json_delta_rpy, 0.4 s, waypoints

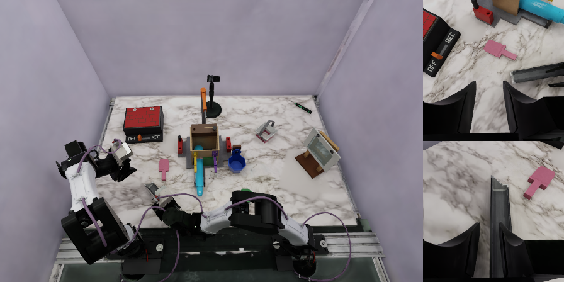R 165 233 40, 69 67 -26, 70 -72 1, 29. L 270 330 159, 55 -66 -51, -81 -58 -13, 41. Camera -158 45 954, 56 -2 -83, -2 -100 2

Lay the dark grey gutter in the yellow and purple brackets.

{"right": {"position": {"x": 0.0, "y": -2.7, "z": -3.5}, "rotation": {"roll": -0.2, "pitch": 0.1, "yaw": -0.2}}, "left": {"position": {"x": 0.0, "y": 0.0, "z": -0.1}, "grip": 0.48}}
